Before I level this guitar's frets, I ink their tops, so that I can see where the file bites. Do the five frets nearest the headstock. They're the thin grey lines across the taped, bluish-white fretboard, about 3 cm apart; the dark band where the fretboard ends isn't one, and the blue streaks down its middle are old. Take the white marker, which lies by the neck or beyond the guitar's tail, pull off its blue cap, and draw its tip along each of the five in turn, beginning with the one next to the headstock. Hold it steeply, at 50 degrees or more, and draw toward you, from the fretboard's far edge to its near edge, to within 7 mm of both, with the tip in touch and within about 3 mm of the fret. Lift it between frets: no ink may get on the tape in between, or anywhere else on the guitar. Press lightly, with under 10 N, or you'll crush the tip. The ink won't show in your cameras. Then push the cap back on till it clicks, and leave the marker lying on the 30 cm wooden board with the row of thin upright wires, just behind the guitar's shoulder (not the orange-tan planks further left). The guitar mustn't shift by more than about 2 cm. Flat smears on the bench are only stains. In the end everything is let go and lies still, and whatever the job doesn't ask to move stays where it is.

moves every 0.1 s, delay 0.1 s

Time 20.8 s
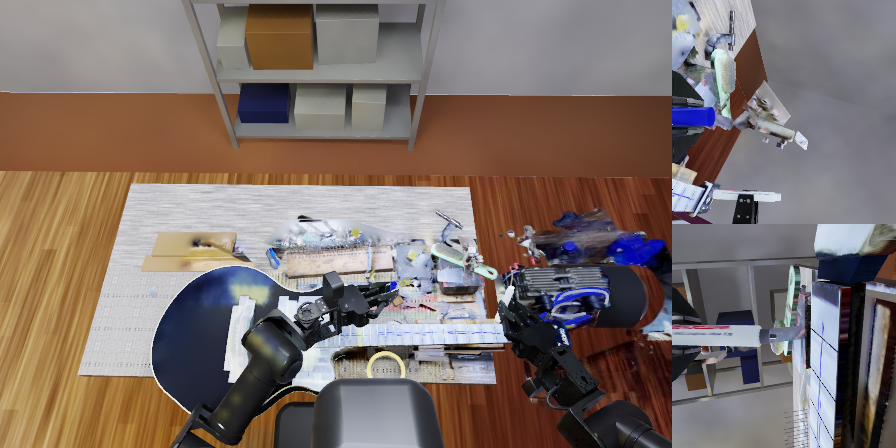C563 R595752325463528589407486466015e643680217 L535751333589514543545472415014e433753242

R501502499
R501502499
R501502499
R501502499
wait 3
R501509500
R501519500
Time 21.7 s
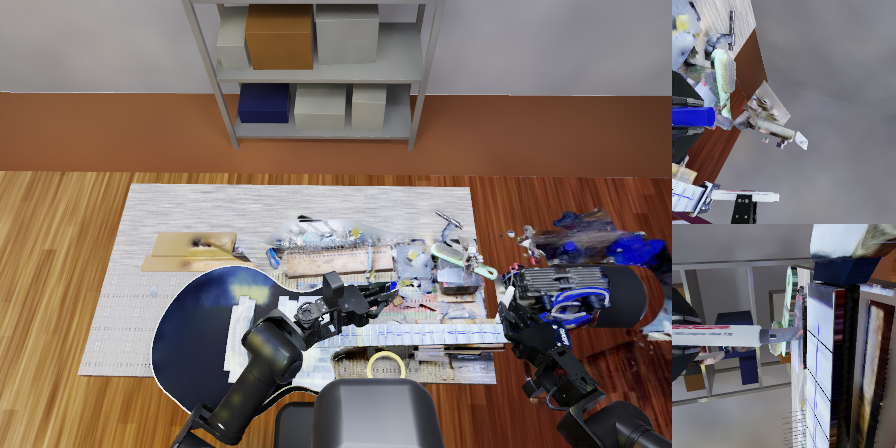C563 R595752325463528589407486466015e643681218 L535751333589514543545472415014e433753242

R500517500
R500510499
R501505500
R500505500
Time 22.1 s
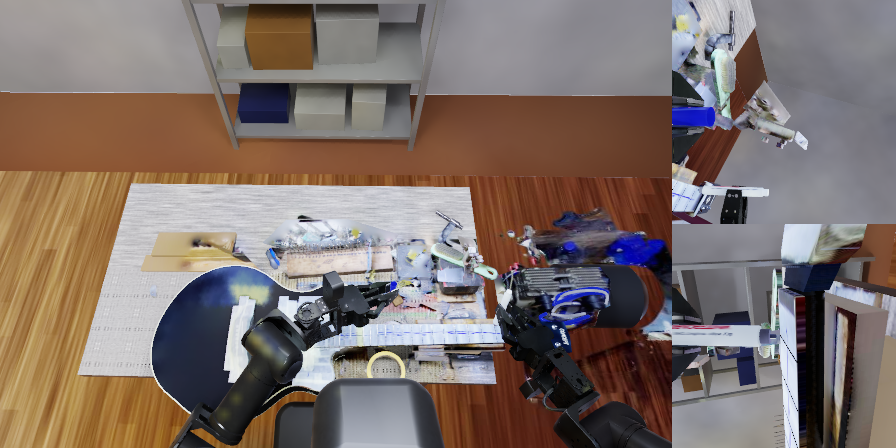C563 R596758325463528589407486466015e643683221 L535751333589514543545472415014e433753242

R499503500
R499503498
R500503494
R500503491
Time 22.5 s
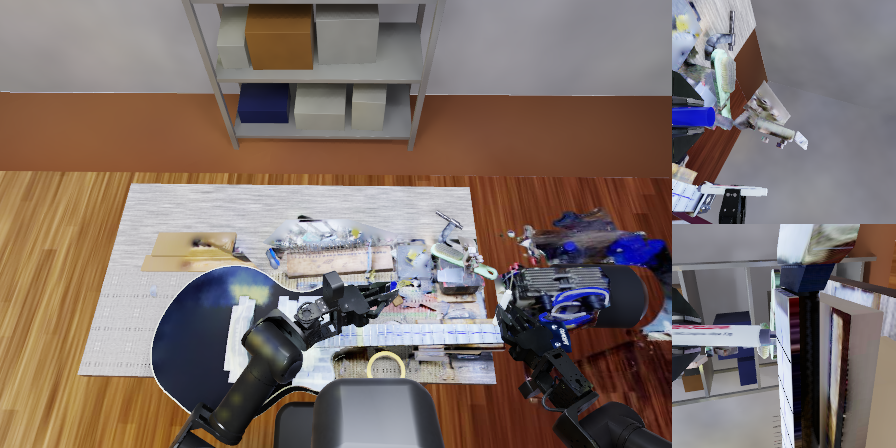C563 R596758325463528589407487466015e643684221 L535751333589514543545472415014e433753242

R500503488
R499503486
R499503485
R500503485
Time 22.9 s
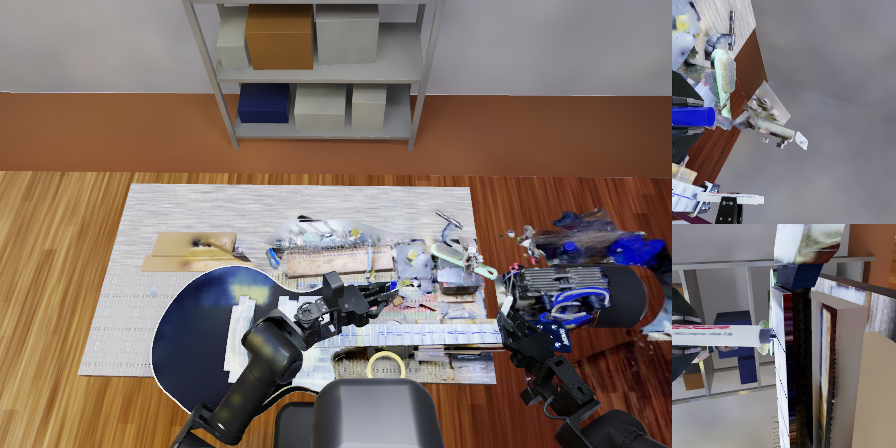C563 R596758321463528589407487466015e643683219 L535751333589514543545472415014e433753242

R500503487
R499503488
R499503491
R500503493
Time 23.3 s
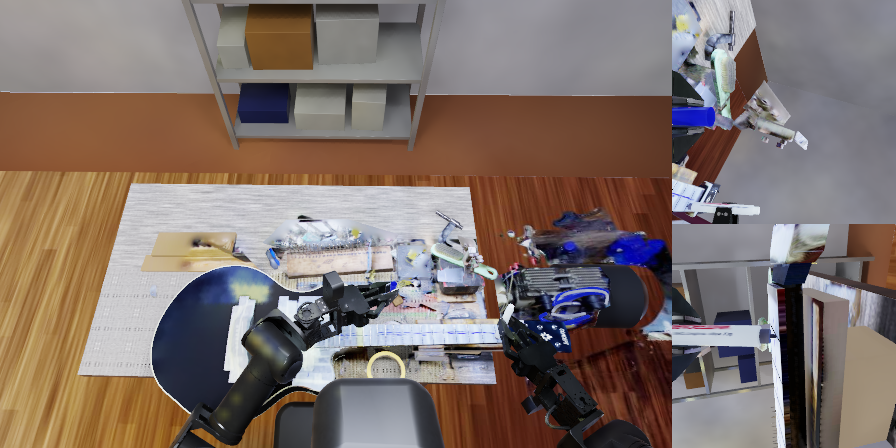C563 R596758317463528589407487466015e643681217 L535751333589514543545472415014e433753242

R500499495
R500495497
R493492506
R487489516
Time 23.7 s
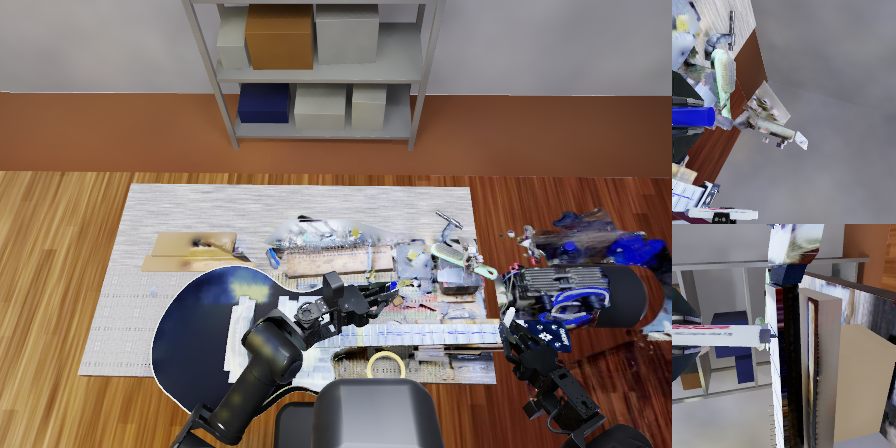C563 R596758315464529588407486466015e643680216 L535751333589514543545472415014e433753242

R481492523
R479495526
R483499519
R489501512
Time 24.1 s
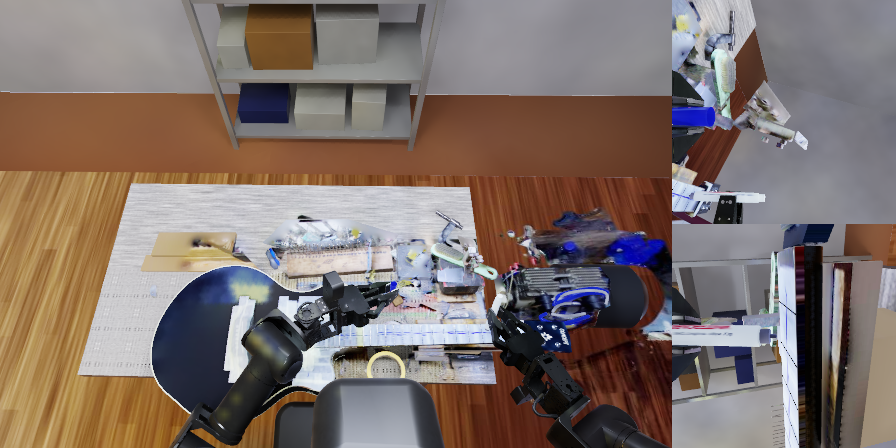C563 R589757323464529588407486466015e643683221 L535751333589514543545472415014e433753242

R497504506
R500503503
R501503501
R499504500
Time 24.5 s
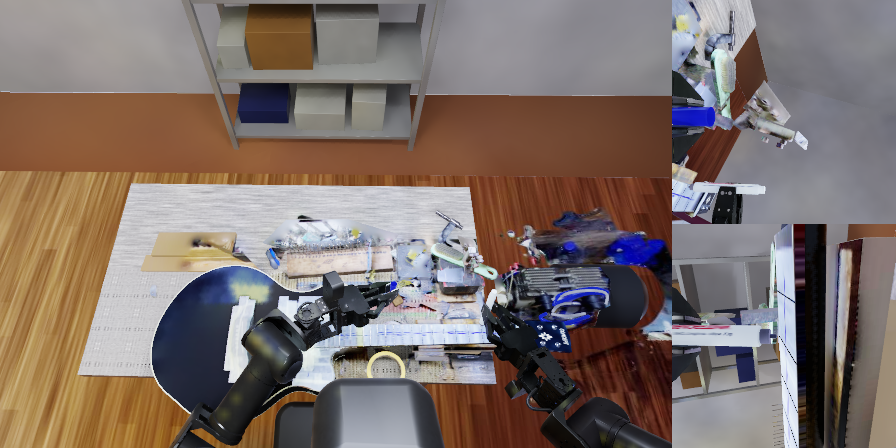C563 R588758325463528589407487466015e643685224 L535751333589514543545472415014e433753242

R499503499
R499503499
R500503495
R500503491
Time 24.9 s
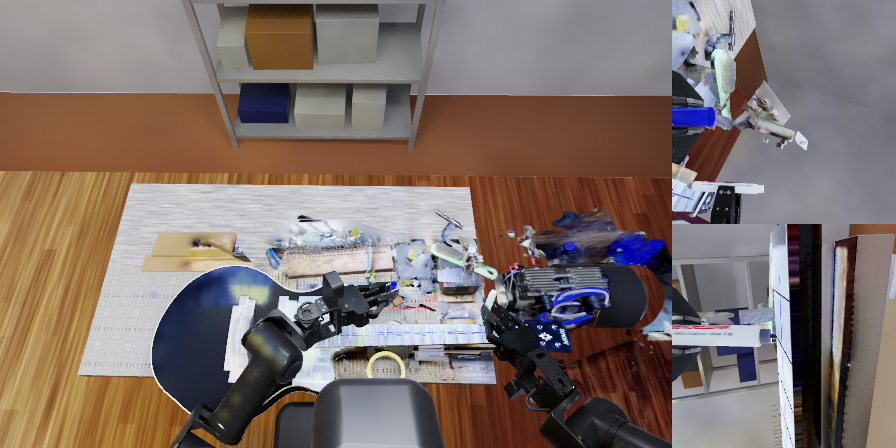C563 R587758325463528589407487466015e643686224 L535751333589514543545472415014e433753242

R500503487
R499503485
R499503485
R500503486
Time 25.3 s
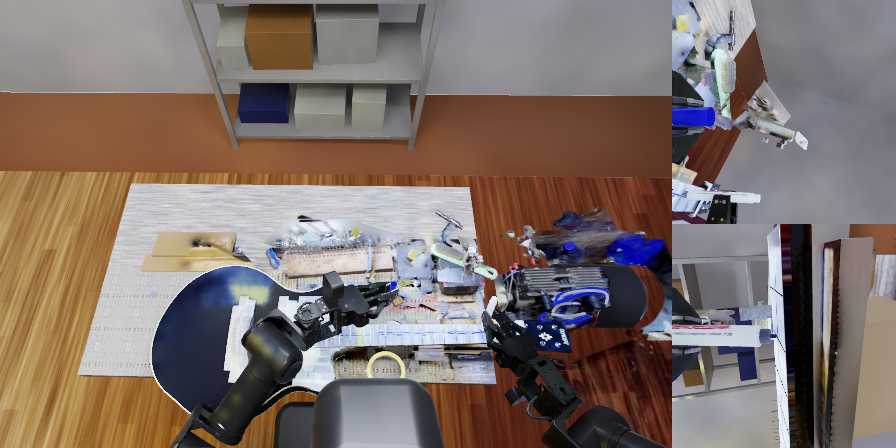C563 R587758321463527589407487466015e643685222 L535751333589514543545472415014e433753242

R500503487
R500503487
R500503490
R500503493
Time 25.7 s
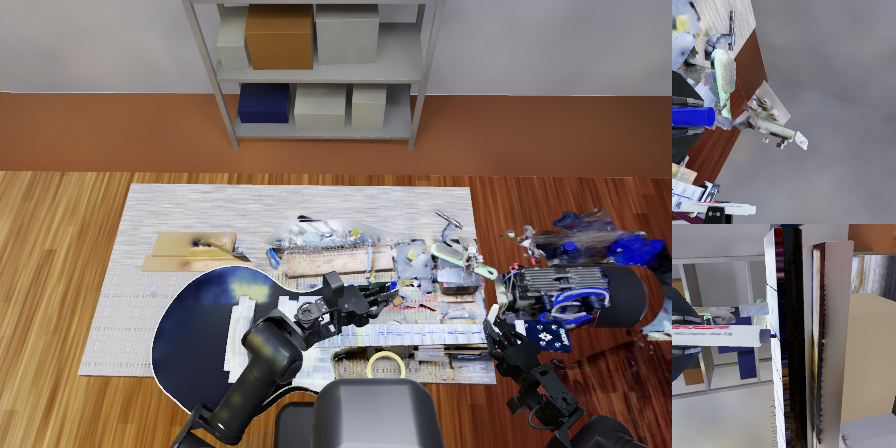C563 R587758316463527589407487465015e643683220 L535751333589514543545472415014e433753242

R500499496
R500495497
R494492506
R488489516
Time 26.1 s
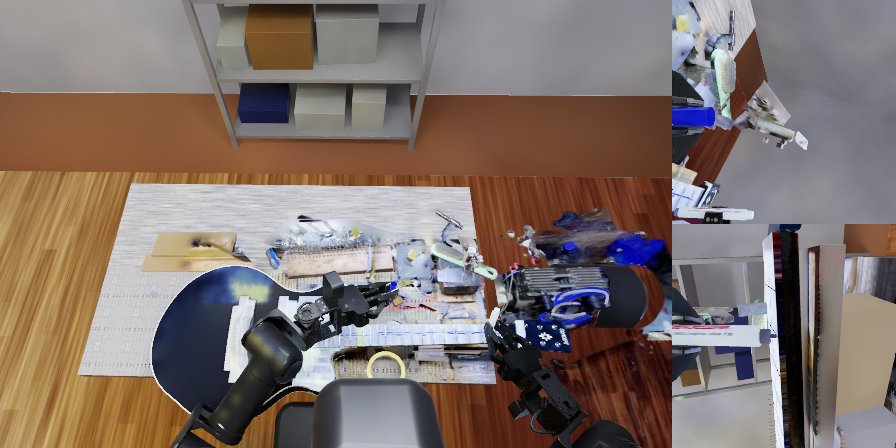C563 R587758315464529588407486466015e643682219 L535751333589514543545472415014e433753242

R482491523
R479495526
R483499520
R491502513
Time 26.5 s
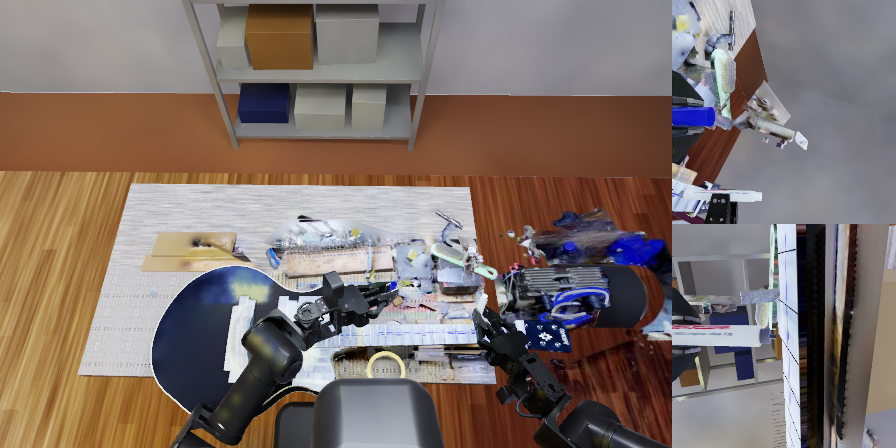C563 R581756323464529588407486466015e643685224 L535751333589514543545472415014e433753242

R498505506
R499503503
R500503501
R500504500
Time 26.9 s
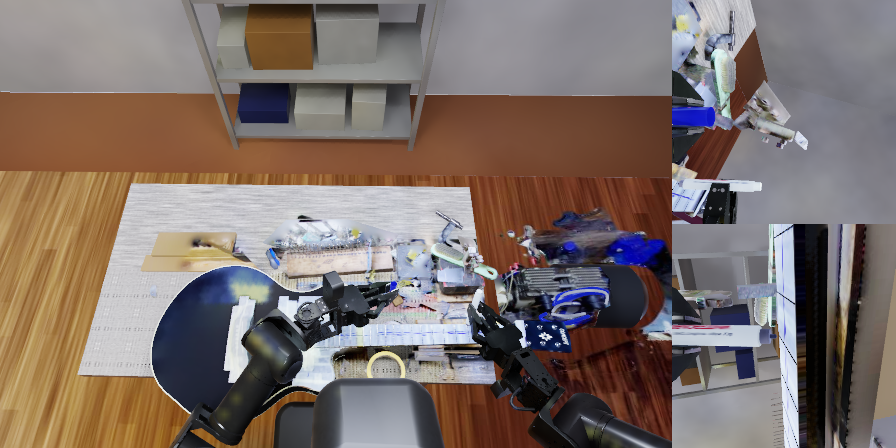C563 R579758325463528589407486466015e643688227 L535751333589514543545472415014e433753242

R500503499
R500503498
R499503495
R499503491
